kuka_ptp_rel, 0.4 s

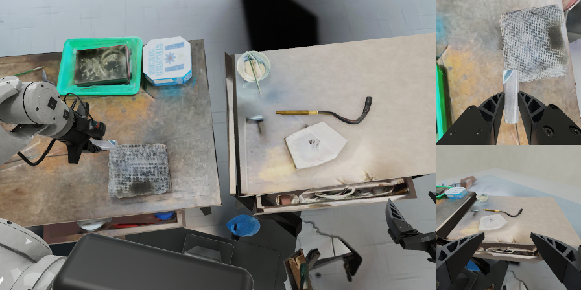R joints 5 51 -31 -121 50 7 34, 257 -409 203, 75 32 -58, 39 -92 0, 89. L joints 115 -21 -91 -115 8 29 -69, 258 321 71, 1 -18 -98, -98 -17 2, 25. Camera 109 -31 874, 26 6 -96, 23 -97 0

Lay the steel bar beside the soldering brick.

L: PTP_REL {A1 -34.52, A2 -13.22, A3 33.50, A4 -0.58, A5 17.50, A6 -12.08, A7 -16.14}
L: GRIP(0.0)
